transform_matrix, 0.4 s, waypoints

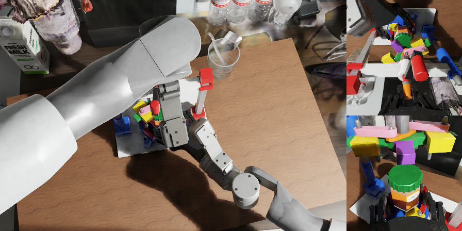R 447 -33 156, 84 49 -25, 50 -87 0, 70. L 476 -19 354, 27 2 -96, -3 100 2, 16. Camera 169 19 1042, 31 -7 -95, -23 -97 0
right matrix: 0.216 0.500 0.838 0.447 0.121 -0.866 0.485 -0.033 0.969 -0.004 -0.248 0.156; gripper: 0.070
left matrix: -0.962 -0.031 0.271 0.476 -0.026 0.999 0.025 -0.019 -0.271 0.017 -0.962 0.354; gripper: 0.016

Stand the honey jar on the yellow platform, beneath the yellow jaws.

right matrix: 0.214 0.682 0.700 0.392 0.229 -0.731 0.642 -0.093 0.949 0.023 -0.313 0.170; gripper: 0.026
left matrix: -0.962 -0.032 0.271 0.476 -0.026 0.999 0.024 -0.019 -0.272 0.016 -0.962 0.350; gripper: 0.005
